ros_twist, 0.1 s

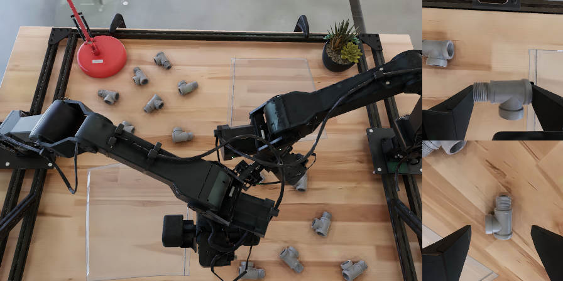R -57 -104 58, 0 1 -100, -70 71 1, 59. L -240 10 60, -39 1 -92, -3 100 2, 53. Camera -289 18 749, 39 -1 -92, 1 -100 1

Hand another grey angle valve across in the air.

right_twist: {linear: {x: 0.007, y: 0.010, z: -0.103}, angular: {x: -0.02, y: 0.01, z: 0.10}}
right_gripper: {position: 0.059}
left_twist: {linear: {x: -0.104, y: 0.009, z: -0.007}, angular: {x: -0.26, y: -0.26, z: -0.12}}
left_gripper: {position: 0.012}
